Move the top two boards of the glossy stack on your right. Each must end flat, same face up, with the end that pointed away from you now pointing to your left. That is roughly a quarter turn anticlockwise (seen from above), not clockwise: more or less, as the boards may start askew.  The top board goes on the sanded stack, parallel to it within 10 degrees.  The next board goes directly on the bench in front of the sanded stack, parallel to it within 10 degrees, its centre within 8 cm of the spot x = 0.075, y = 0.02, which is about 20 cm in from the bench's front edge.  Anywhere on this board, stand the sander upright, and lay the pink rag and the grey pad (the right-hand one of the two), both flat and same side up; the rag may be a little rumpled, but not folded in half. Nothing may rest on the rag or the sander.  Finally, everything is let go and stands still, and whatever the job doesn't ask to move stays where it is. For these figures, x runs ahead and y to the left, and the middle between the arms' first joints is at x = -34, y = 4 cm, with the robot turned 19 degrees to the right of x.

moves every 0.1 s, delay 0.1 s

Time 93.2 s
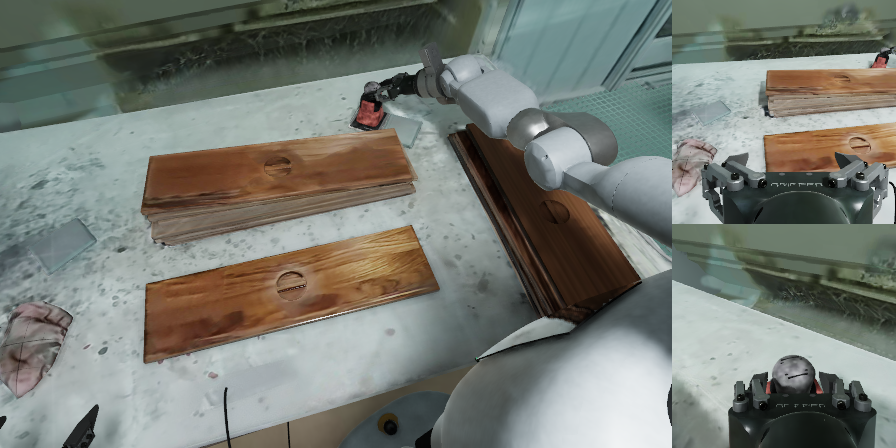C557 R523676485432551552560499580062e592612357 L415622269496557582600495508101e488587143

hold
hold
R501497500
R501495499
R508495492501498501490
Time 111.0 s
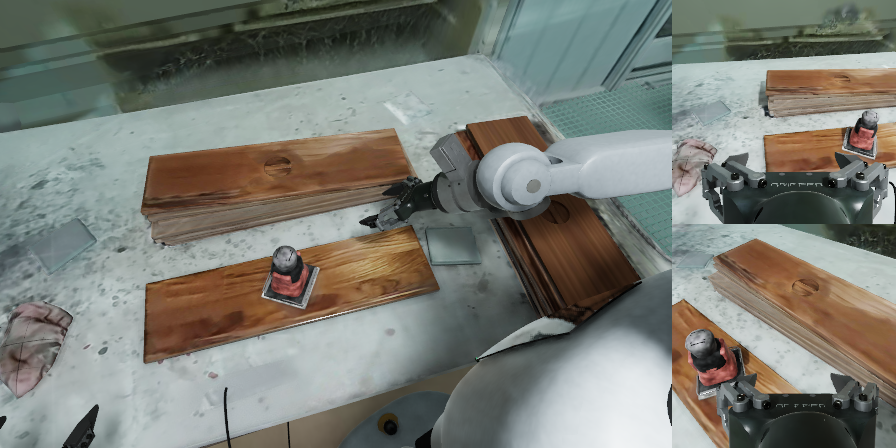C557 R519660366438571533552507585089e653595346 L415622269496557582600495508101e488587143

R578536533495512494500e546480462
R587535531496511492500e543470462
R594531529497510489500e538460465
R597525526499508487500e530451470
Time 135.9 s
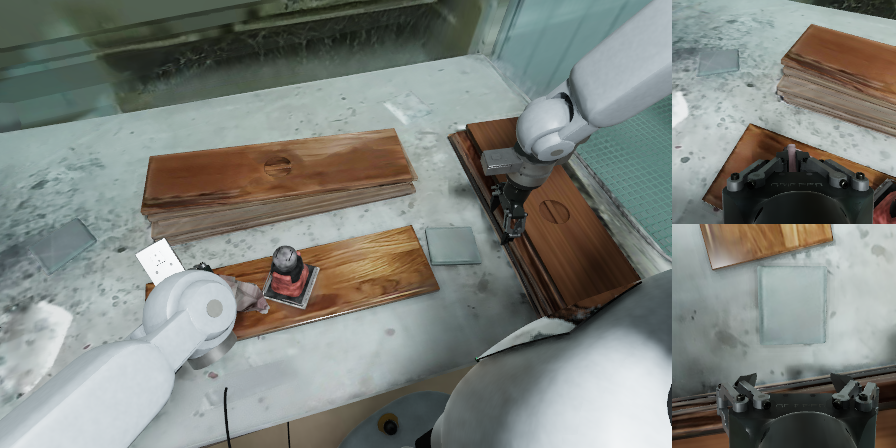C557 R593686370504600495493505600089e621526355 L423664327464575556581495559009e420568210

L475521492498499499492
L475525492
L476523492498500499492
L478525491497500498492
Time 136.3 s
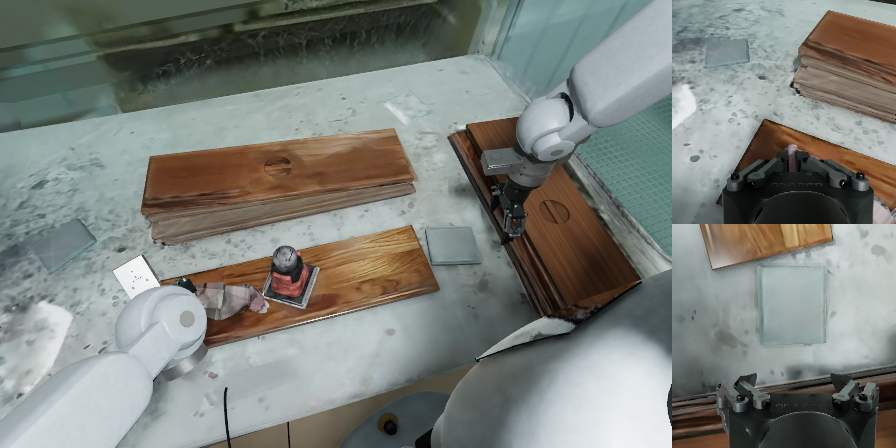C557 R593686370504600495493505600089e621526355 L414672324465576554581495559009e421569208

L477527493498499498492
L479526492498499499492
L482524494498500499492
L484522495
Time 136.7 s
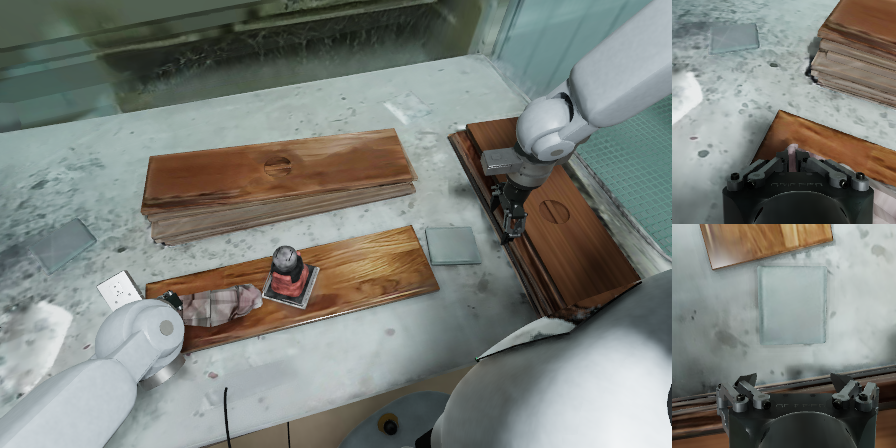C557 R593686370504600495493505600089e621526355 L405683321467579552580495559009e420570208

L485521495498499500492
L490514496
L494510498
L494511498
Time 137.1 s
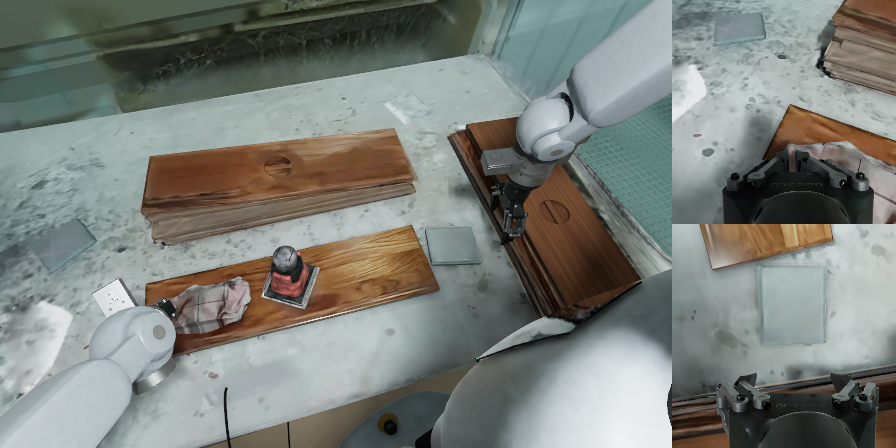C557 R593686370504600495493505600089e621526355 L401688320466579551580496560009e420571210

L494512497499500499492
L495509498
L496507498
L498507498
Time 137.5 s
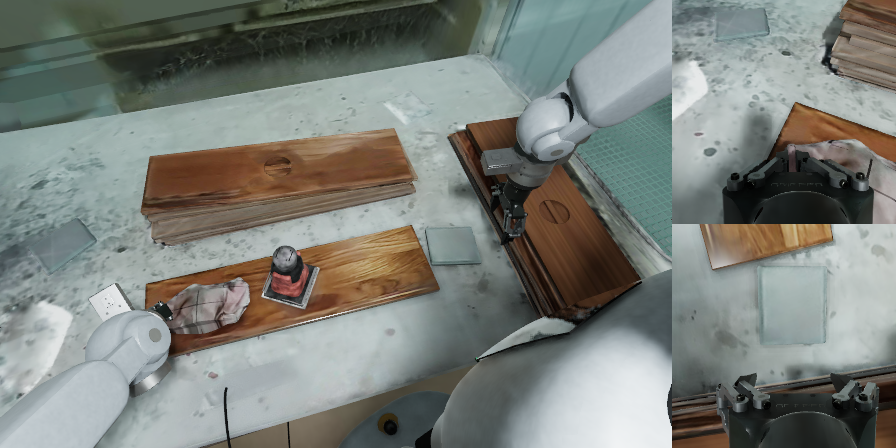C557 R593686370504600495493505600089e621526355 L399692320467580550580495560009e420572212

L498507498
L498506498
L498506498
L498505499
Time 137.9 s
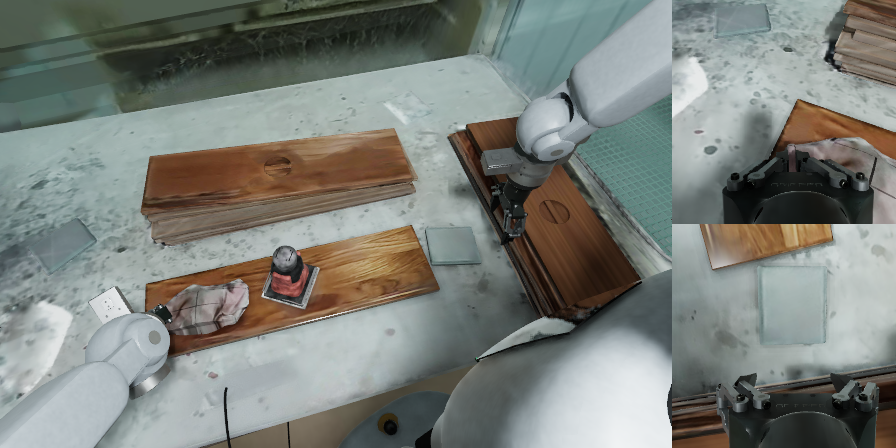C557 R593686370504600495493505600089e621526355 L398694319467580550580495560009e420572212

L499504499
L500502499
hold
hold
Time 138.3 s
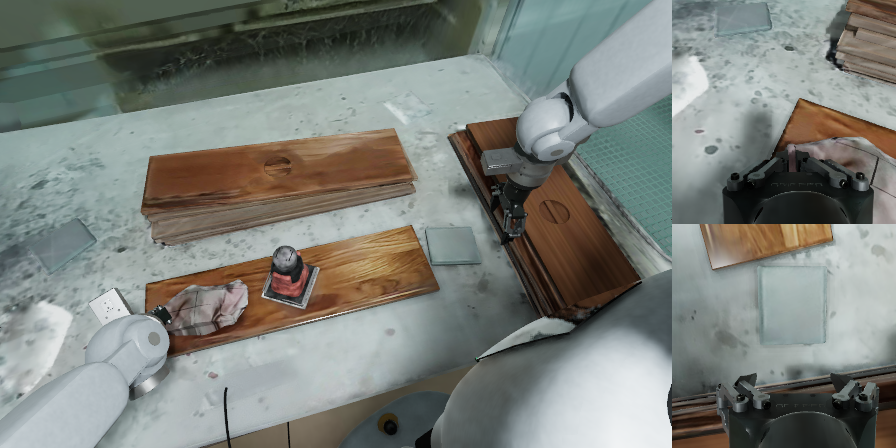C557 R593686370504600495493505600089e621526355 L397695319467580550580496560009e420573213

hold
hold
hold
hold
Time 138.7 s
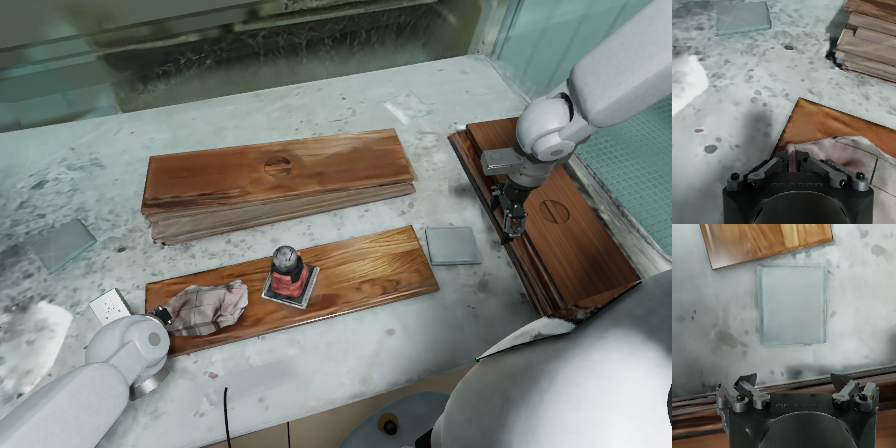C557 R593686370504600495493505600089e621526355 L398695319467580550580495560009e420573213

hold
hold
L500500500500500500526
L500500500500500500526
L500500500500500500521
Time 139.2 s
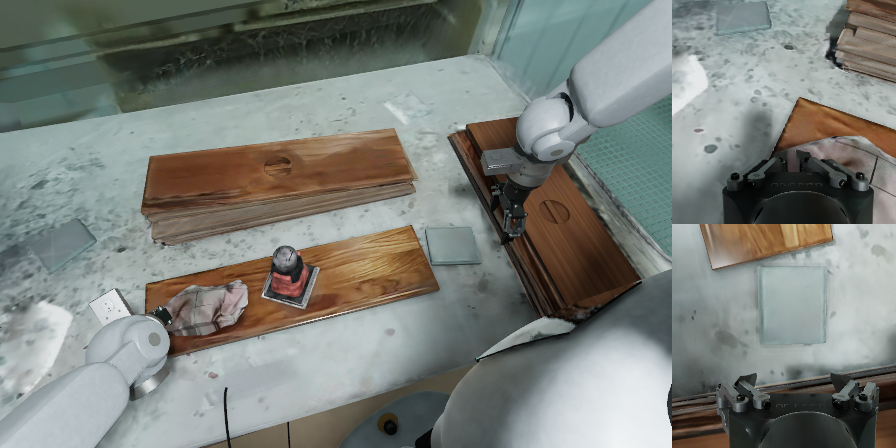C557 R593686370504600495493505600089e621526355 L398695319467580550580495560028e420573213

L500500500500500500506
hold
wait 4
L500491500
L500481500
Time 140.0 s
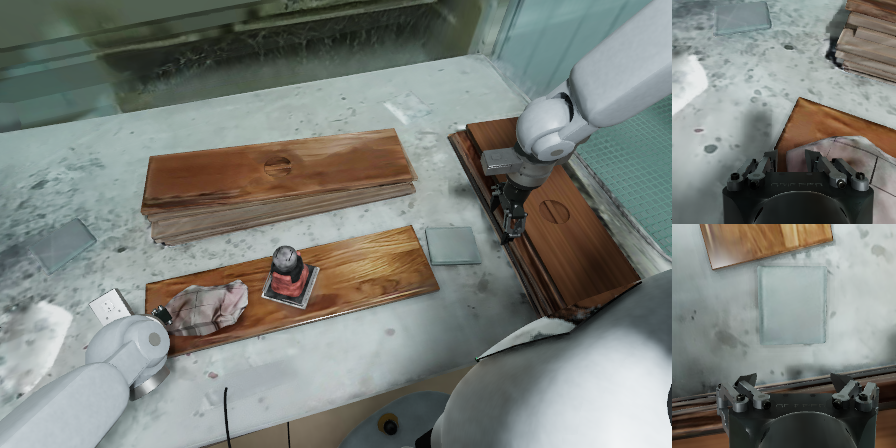C557 R593686370504600495493505600089e621526355 L398695319467580550580495560033e420572212

L500466501500500499500
L501456503500501498500
L501450504500501495500
L502451503499501492500
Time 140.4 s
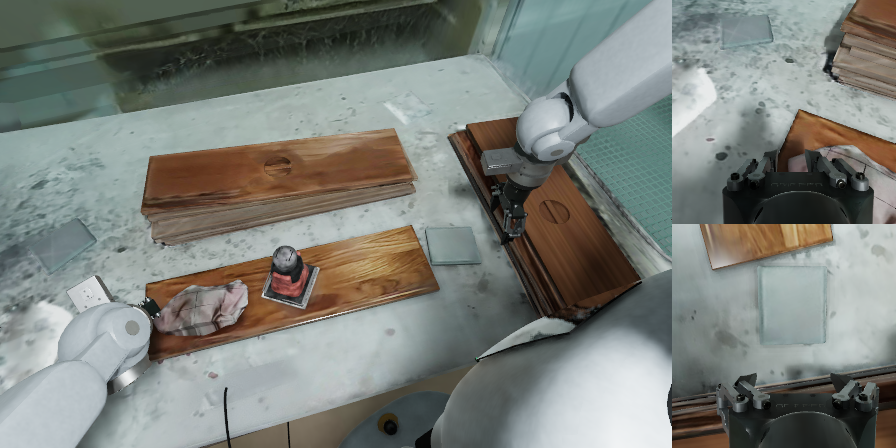C557 R593686370504600495493505600089e621526355 L398680318471582549580493559033e421569204

L500450503499501491500
L499451503499501490500
L497460502500501493500
L495469502500500495500
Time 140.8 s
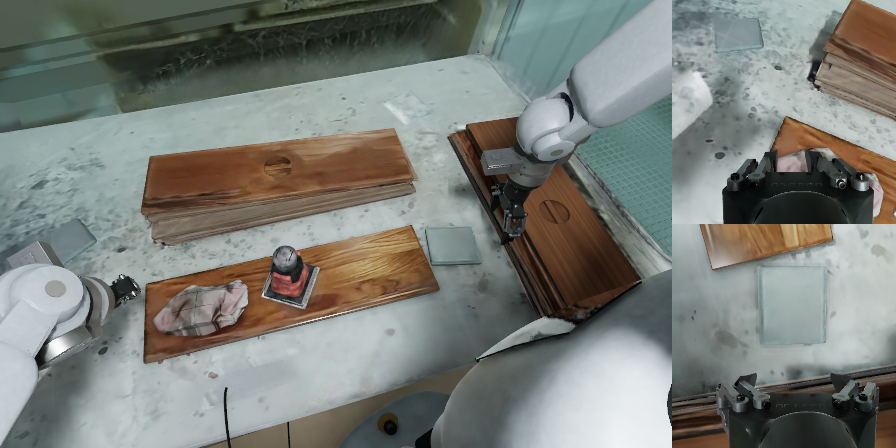C557 R593686370504600495493505600089e621526355 L400664319482586548580484558033e423567198

L499485500
L497493501
hold
hold
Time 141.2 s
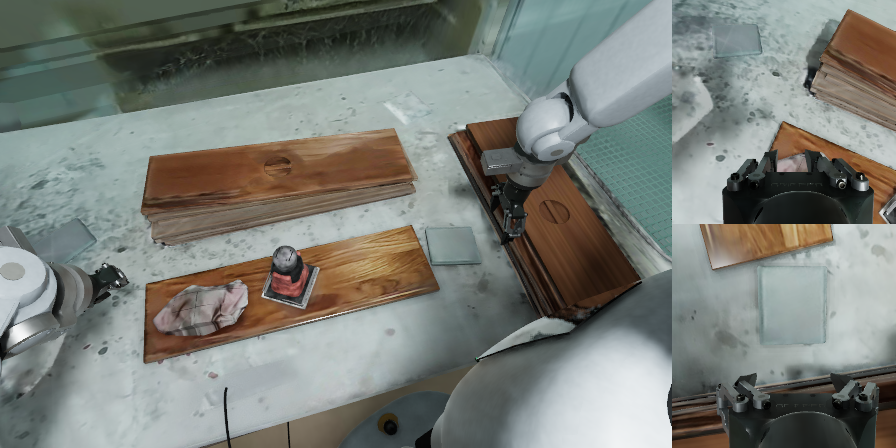C557 R593686370504600495493505600089e621526355 L399658319485587548579481558033e423567198

L501500503e499500503
L506501514500502502500e496499512
L515503530501503504500e492498526
L527505545501505504500e489499540
L541509555502506504500e489502552
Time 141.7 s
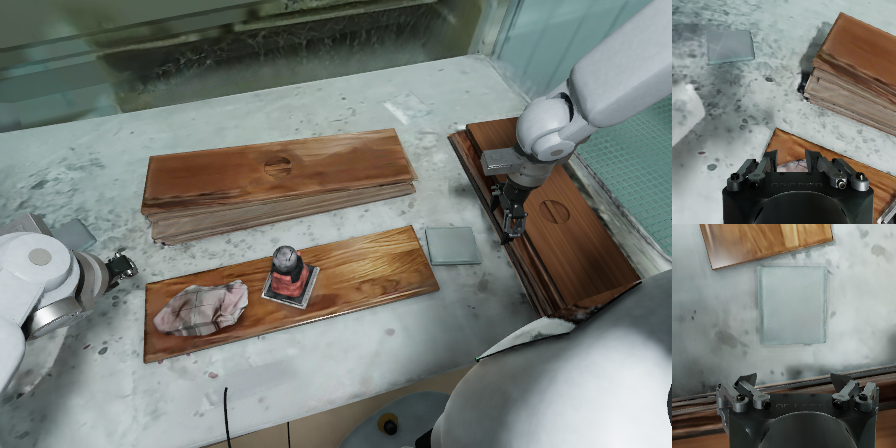C557 R593686370504600495493505600089e621526355 L402659327483586548581484556033e421567205

L555512564503507503500e491507562
L572517566503508501500e496513570
L590520567504508499500e502520576
L606523562504507497500e510527578
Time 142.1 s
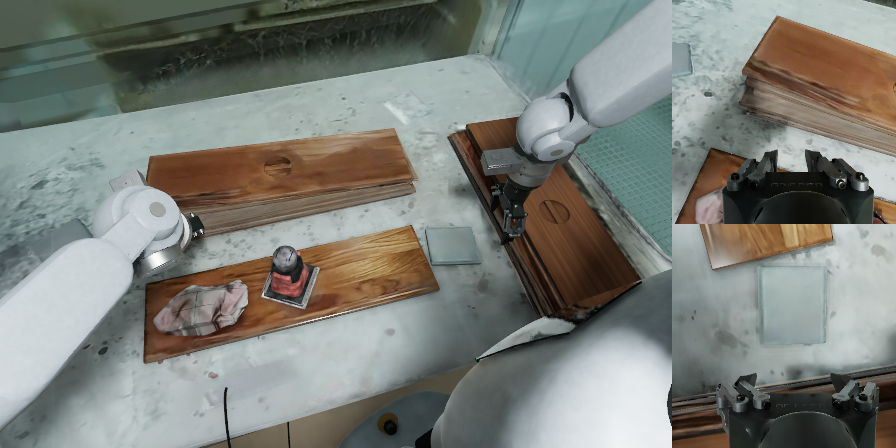C557 R593686370504600495493505600089e621526355 L427665354485583554587485547033e419570231

L621525553504506494500e519534578
L631523542504505491500e528539573
L636520529503504488500e536542567
L637514517502503487500e542543559
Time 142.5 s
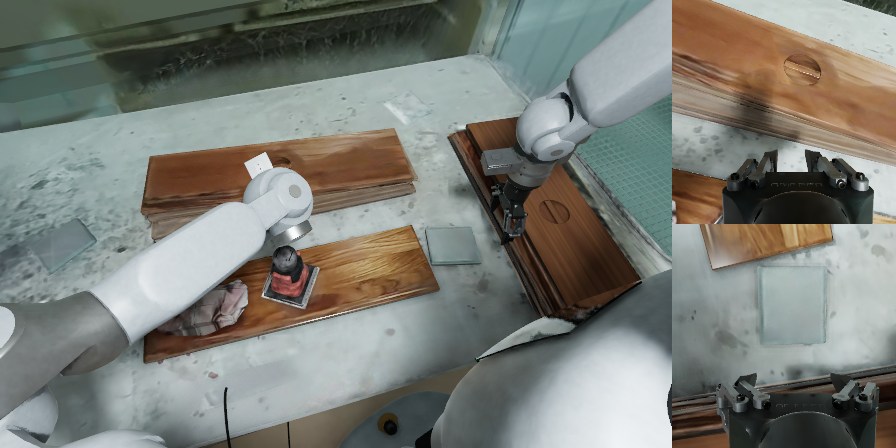C557 R593686370504600495493505600089e621526355 L477674374497580560588474539033e428584261

L631509505500502486500e546542550
L621504495499502486500e546538540
L603499490498500487500e543532531
L585496488498500489500e538526523
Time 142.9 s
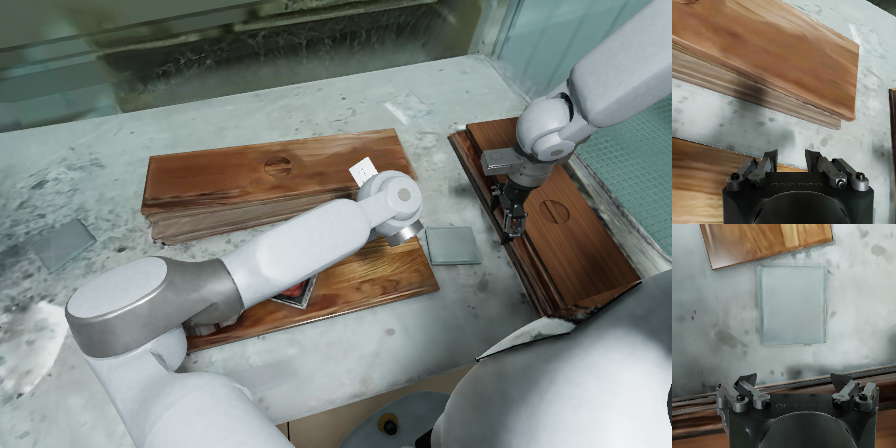C557 R593686370504600495493505600089e621526355 L529678376514579560582457537033e445600281

L562494489498500491500e529519515
L535496493499499495500e517511508
L513498498e507504503
L503500500
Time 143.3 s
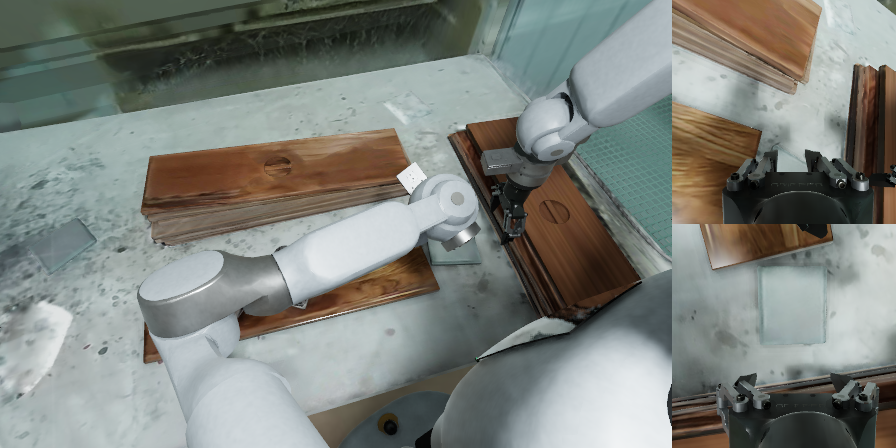C557 R593686370504600495493505600089e621526355 L552676372522578558577449538033e456607287

hold
hold
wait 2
R500505500500500500471 L500506500500500500466
R500509500500500500471 L500512500500500500466
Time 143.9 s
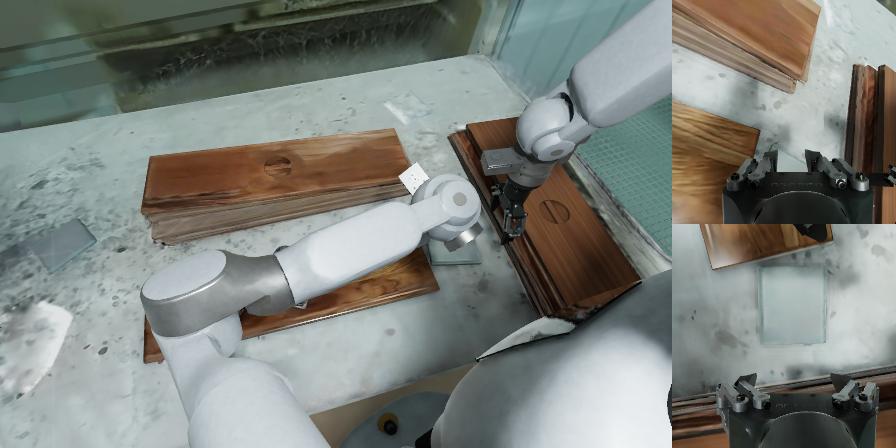C557 R593686370504600495493505600086e621526356 L552676372522578558577449538028e457607287

R499514500500499500478e483507508 L500521499499500500477
R498517501500499500493e479509509 L500527499
R501521501 L501531499
R501523501 L501531499
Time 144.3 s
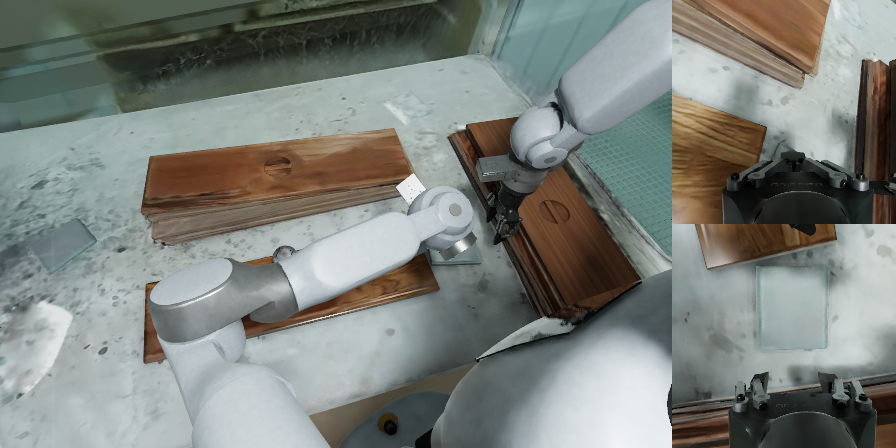C557 R592692370504600496492505600061e616529359 L552685372522578558577450539000e458610286

R498523500500499500500 L501531499
R498522501 L500530500
R499518500e488514507 L500529499
R499514501e489510505 L500527500
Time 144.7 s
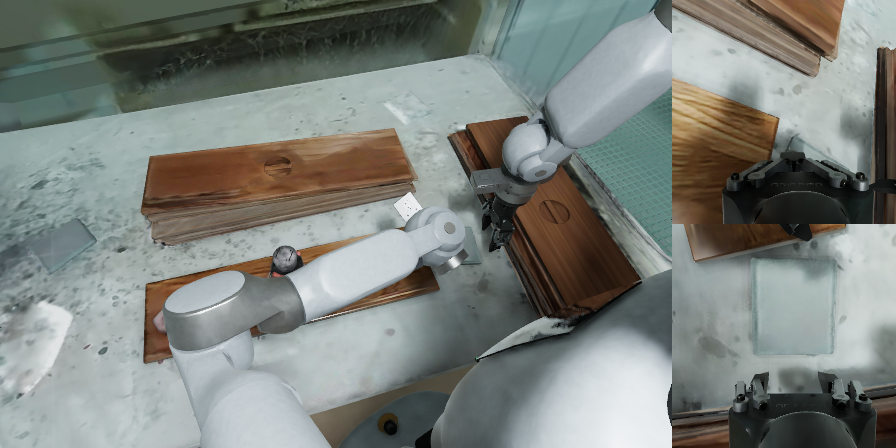C557 R592700371504600496492505600060e613536362 L552697372522578558577450539000e460615284

R500509500 L500519500
R501507500 L500512500e503510494
R499505500 L501506501e502508494
R499504500 L501506499
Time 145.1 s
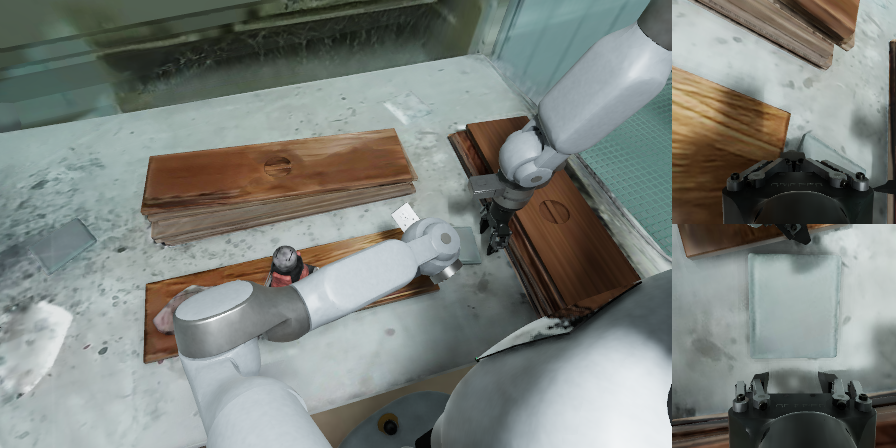C557 R592704371505600496492505600060e610539364 L552704372522579558577450539000e462618283

R499502500 L503503501
L507502500
R498501500 L509501500
R496501500 L508502499
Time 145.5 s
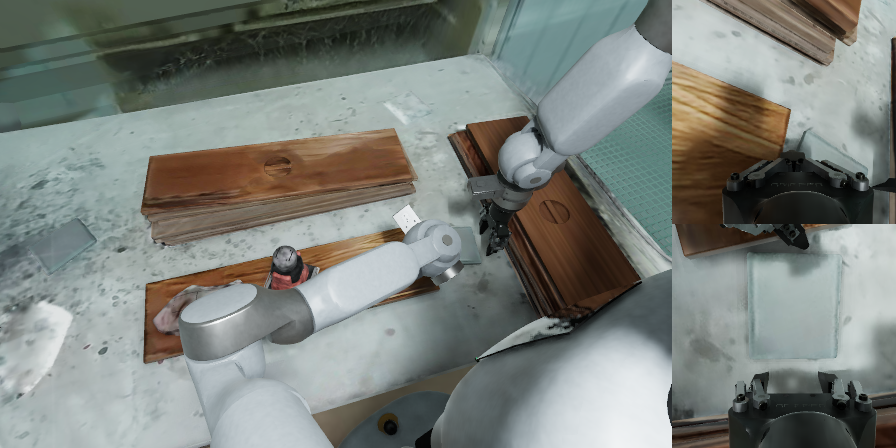C557 R592704371505600496492505600060e610540364 L554705372522579558577450539000e463620282

R495500500 L506502499
R494500500 L506502499
R495500499 L505501500
R496500500 L504500500e504506497
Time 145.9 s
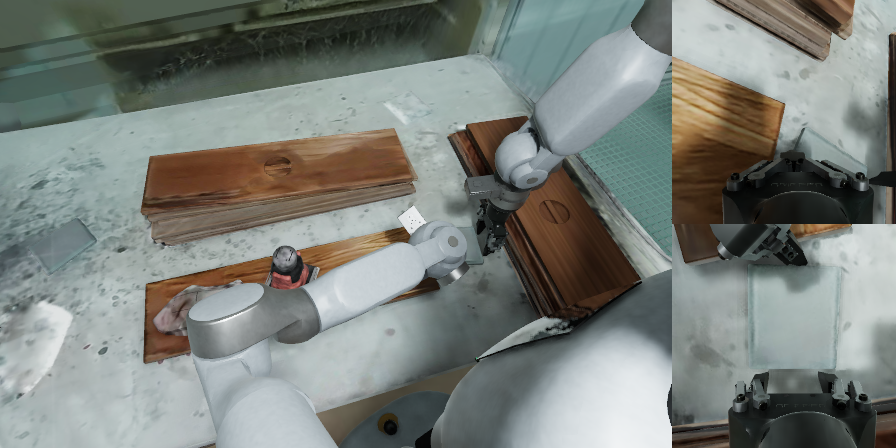C557 R590705371504600496492505600060e609540364 L555706372522578558577450539000e465621283

R497500500 L503500499e502506496
R498500500 L503500499
R498497500 L503497499
R498494500 L503494499
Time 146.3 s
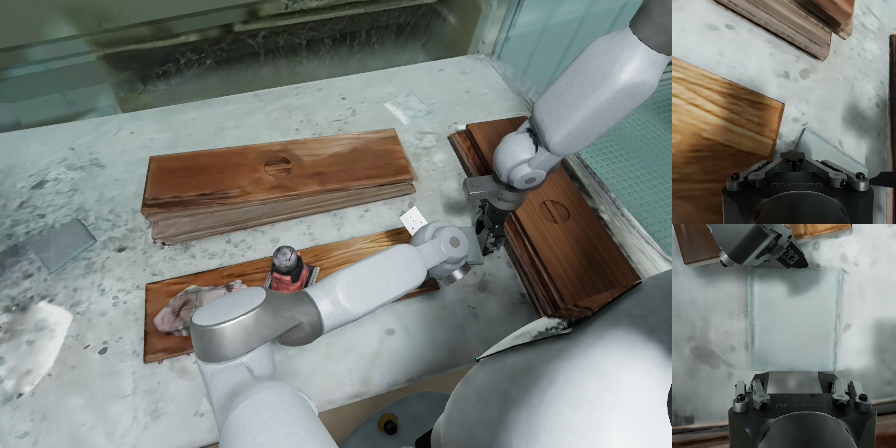C557 R590704371505600496492505600060e609540364 L555706372521579558577450539000e465622282

R498490500 L503489499
R499488499 L503486499
R500487499 L504485500
R500487499 L504485500
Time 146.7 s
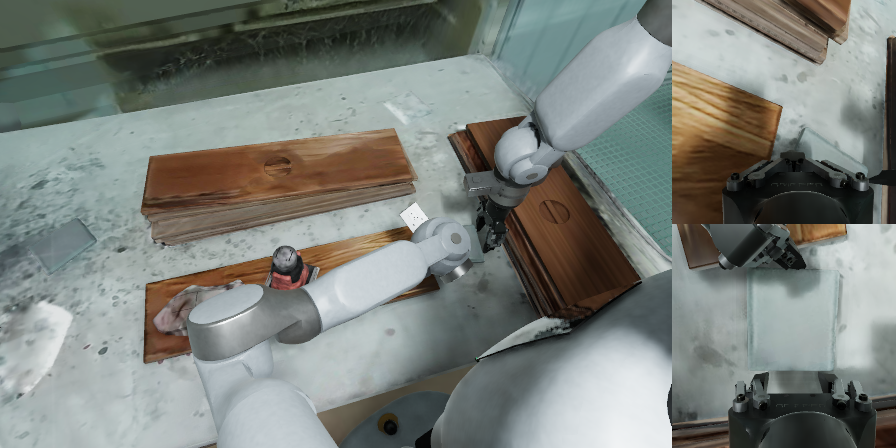C557 R589701371505600496491504600060e609537363 L555703372521579558577450540000e465621283

R500491499e497491497 L504490500
R500496499e496495498 L504494499
L503498499
L503498499
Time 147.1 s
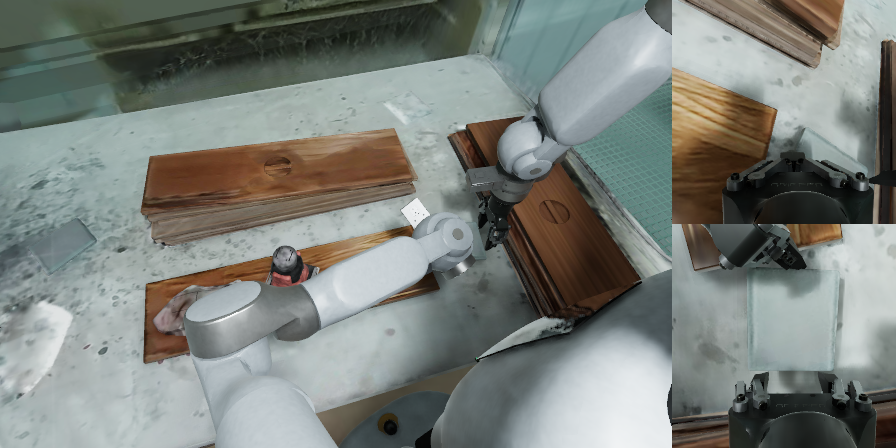C557 R590698371505600496492504600060e609534362 L555700372521579558577450539000e464620283

L503498499
L503498499
L503498499
L502499500
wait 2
R495500499 L498499499
R492500498 L494499498
R486500497 L488500496
R482501495 L485500495
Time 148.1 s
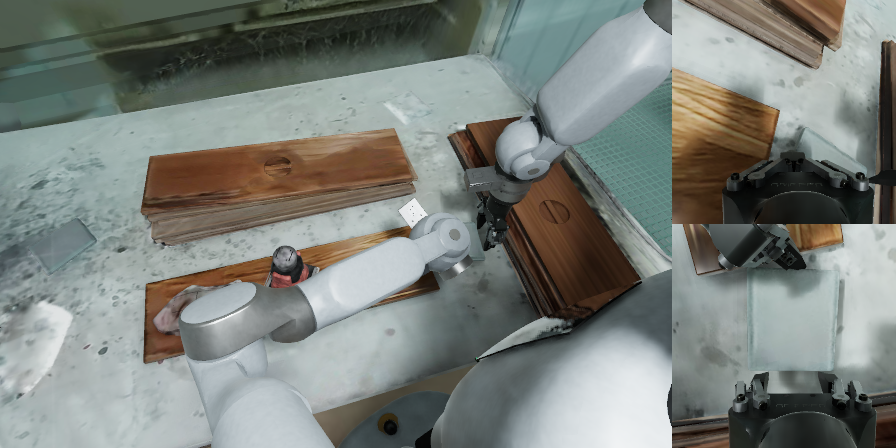C557 R588698370505600496492505600060e608534362 L554700371522579558577450539000e462619282

R480501495 L482500495
R480501495e480500501 L483499495
R480501495e478500500 L483499494
R481500496 L483499494
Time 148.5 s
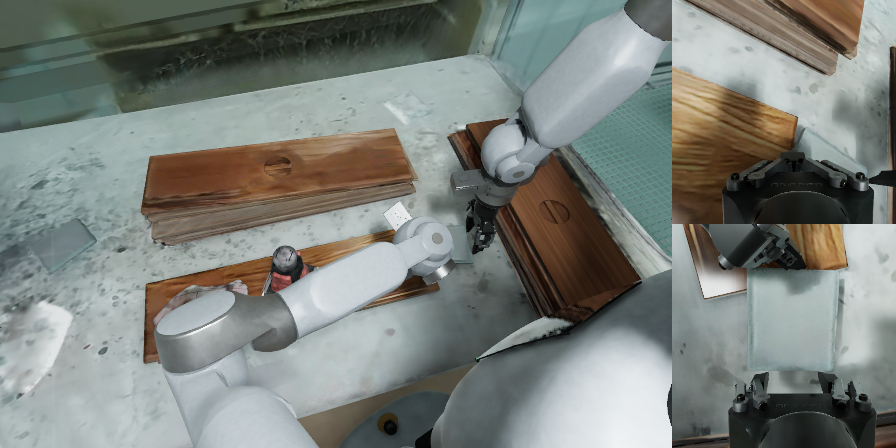C557 R580698368505600496492505600060e602535362 L546700369522579558577450539000e457618278

R481500495 L483499495
R481501496 L483499496
R480501496 L483500495
R480501496e477500498 L483499495
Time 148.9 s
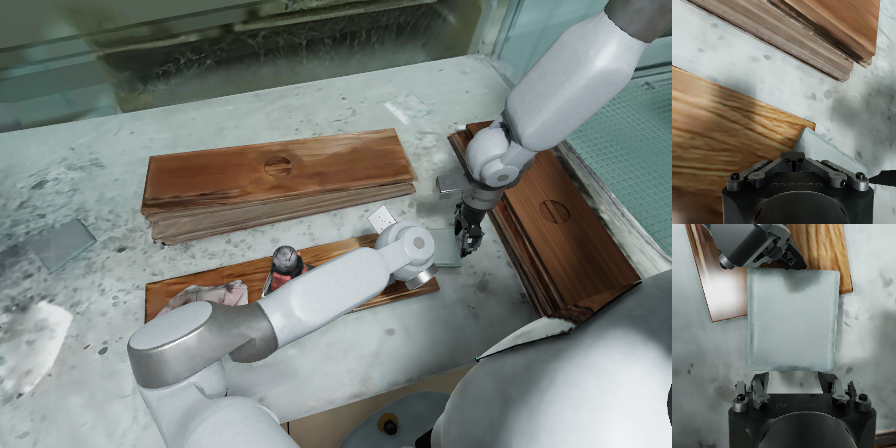C557 R573698366505600496492505600060e596535362 L539700367522579558577450539000e451617274

R480501496e476499497 L482499495
R481501497 L483499496
R481501496 L483499495
R480500496 L483499495
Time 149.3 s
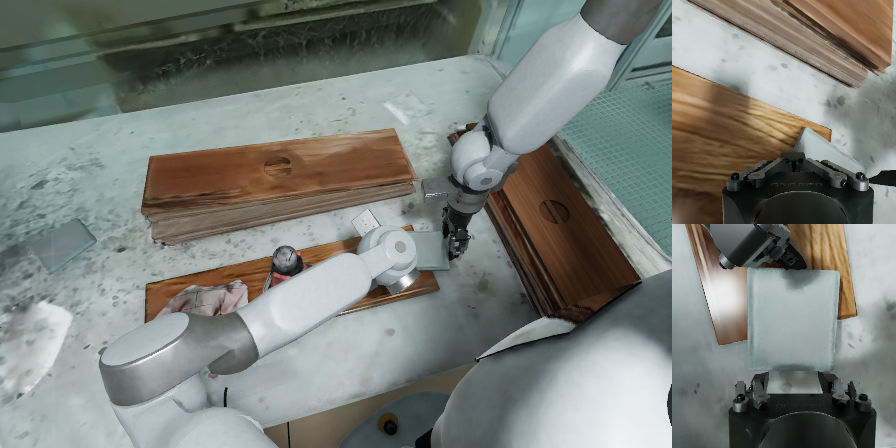C557 R565698364505600496492505600060e589535362 L531700365522579558577450539000e445614269

R480500496 L483499495
R480501496 L482500495
R480501496 L482500495
R480501496 L482500495
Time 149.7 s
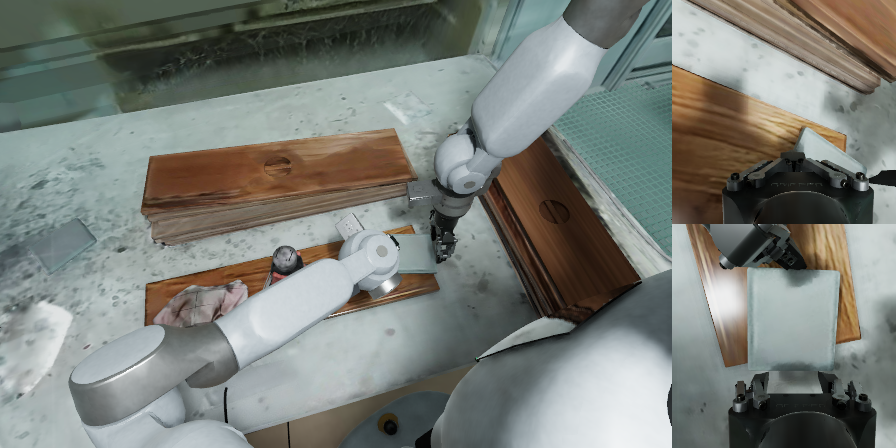C557 R558698362505600495492505600060e585536361 L524700363522579558577450539000e441612265

R480501496 L482499495
R480501496 L482499495
R481501497 L483500496
R481501497 L484501496
